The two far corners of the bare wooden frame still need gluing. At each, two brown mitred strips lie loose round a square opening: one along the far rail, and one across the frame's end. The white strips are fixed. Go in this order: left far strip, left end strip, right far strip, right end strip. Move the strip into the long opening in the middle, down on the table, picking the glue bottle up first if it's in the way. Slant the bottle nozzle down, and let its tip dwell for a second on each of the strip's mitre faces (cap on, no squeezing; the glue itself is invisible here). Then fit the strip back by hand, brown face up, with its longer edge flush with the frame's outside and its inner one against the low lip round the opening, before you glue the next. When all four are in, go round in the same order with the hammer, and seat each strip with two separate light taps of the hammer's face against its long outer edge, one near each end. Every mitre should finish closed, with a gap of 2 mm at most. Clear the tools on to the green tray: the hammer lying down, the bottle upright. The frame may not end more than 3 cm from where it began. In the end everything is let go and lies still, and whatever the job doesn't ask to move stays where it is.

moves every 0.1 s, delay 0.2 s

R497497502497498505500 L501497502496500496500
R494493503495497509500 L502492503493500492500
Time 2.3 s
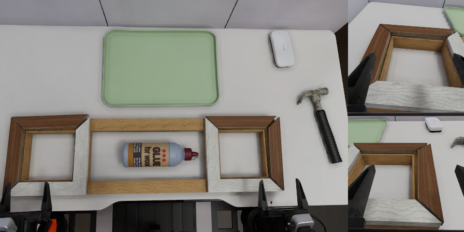C577 R578692249497506600600502503095 L412695248494510599599491507094

R491490505491495512500 L502490506488499489495
R491489506489495515500 L503489507485499488495
R489488507488494516500 L503489509484498488495
R489489508487495515500 L504489510484498487500
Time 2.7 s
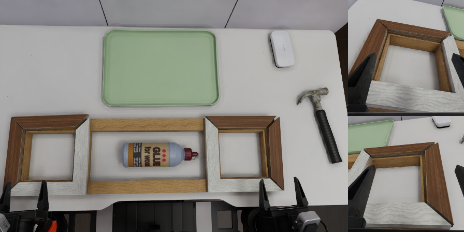C577 R576689250492511599598518506095 L413692249495520598597478510091

R489489508486496514500 L503490511484496487495
R488490508486496514500 L503491513484497488500
R486490510486496514500 L500492515484494488495
R485492511485496514500 L503494516483496488500
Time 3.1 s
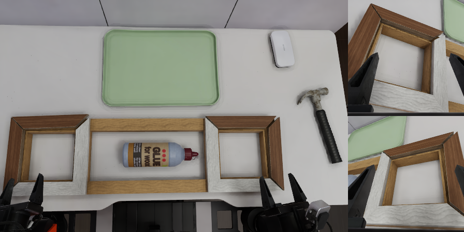C577 R572684252483524596591541507095 L414687253497539592590462519086

R486493512484498514500 L503495517483494488500
R484494513484497513500 L501496517484492488500
R484494514484498513500 L505498518484495489495
R483494514483499513500 L503499519484493489495
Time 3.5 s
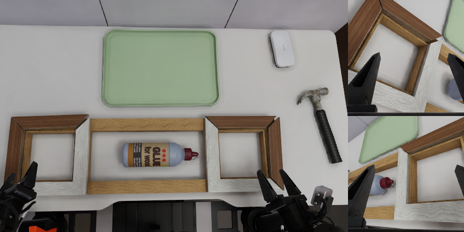C577 R567679256472536589580560501095 L414684258498558582579451537082

R482495514482500512500 L502500521484492490494
R480496514482499510500 L502502521484492490500
R478498515482499510500 L502504521484491490500
R477500515482501510500 L502505521484490491500
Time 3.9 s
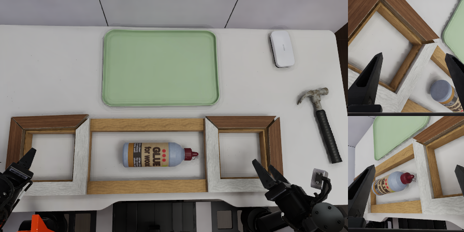C577 R560676260464548580566574486095 L415683265501573569565448555076

R475503515481501509500 L502507522484491491495
R474504515481501508500 L502509522484491492495
R473505516481502507500 L501511522484489492494
R472505515480503507500 L502512522484489492500
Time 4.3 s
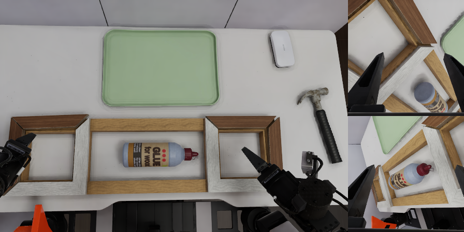C577 R552675265458559569553578466095 L416684272503584553549452573072

R471508514480503506500 L502514521484489493500
R470510513480503505500 L501515521484489494500
R468513511479504504500 L501516520484489494495
R466515510480505503500 L501518520484488494495
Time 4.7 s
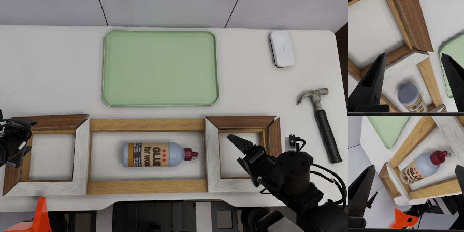C577 R542675269454569555541572444095 L416687279506593536529464588067

R465517509480505502500 L501520518484488495495
R465519507480505501500 L501522518484488495500
R464521506480506500500 L501522517484488496500
R463523505479507499500 L500521517484488497500
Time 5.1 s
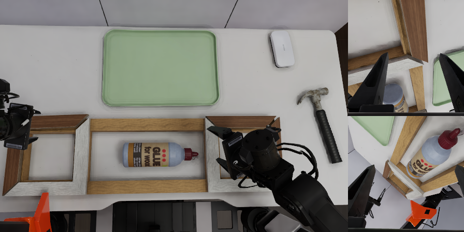C577 R530679272453579540530557424095 L417693286509598518510481598061

R464525502480507498500 L501523512489492498500
R465527500481507497500 L500526509493496498500
R476521499487503497500 L500518503496498499500
R477522498489503497500 L500507501
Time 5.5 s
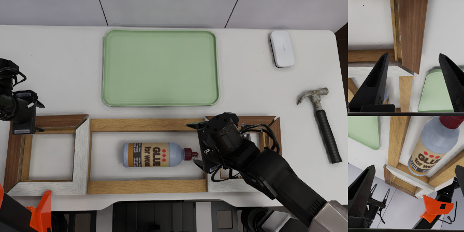C577 R517685273456587524519535408095 L417700291512599503495497600061

R474523495487507497500
R477520495489505497500
R480521496490504496500
R482519496490504496500
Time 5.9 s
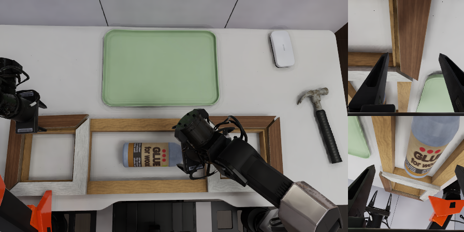C577 R507692271460591514512520403095 L416703291513599501493500600061

R483516496491503497500
R486515497493503497500
R489512498495502497500
R491510498495501498500
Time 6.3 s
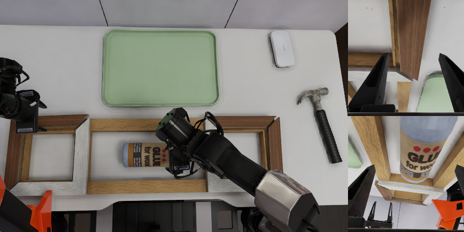C577 R502697270464593507507510401095 L416703292513599501493500600061

R493508498496502498500
R493508498496502498500
R493507498497501498500
R493508499497501498500
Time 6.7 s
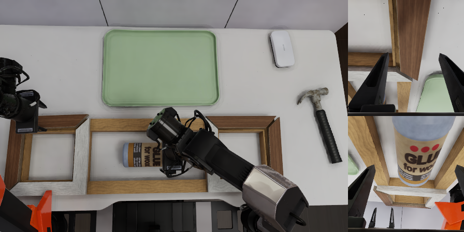C577 R498700269466594503503504400095 L416703292513599501493500600061

R494507498497501498500
R497506499
R499504500
R500502500
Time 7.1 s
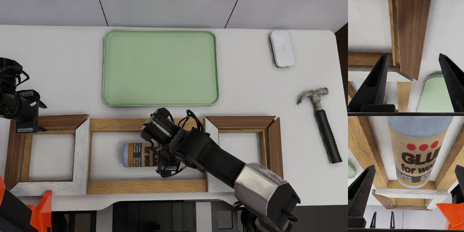C577 R496702268468595501501501400095 L416703292513599501493500600061

hold
hold
hold
hold
